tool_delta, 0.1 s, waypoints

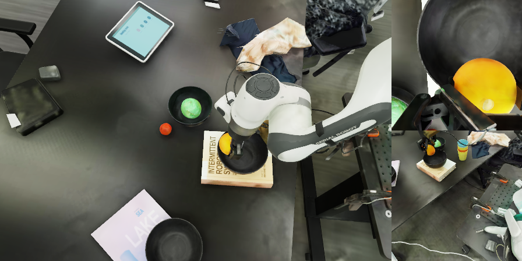R 116 846 365, -10 99 2, -4 2 -100, 69. Camera 976, 0 90 44, 100 0 0

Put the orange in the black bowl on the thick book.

R546506554497498499460
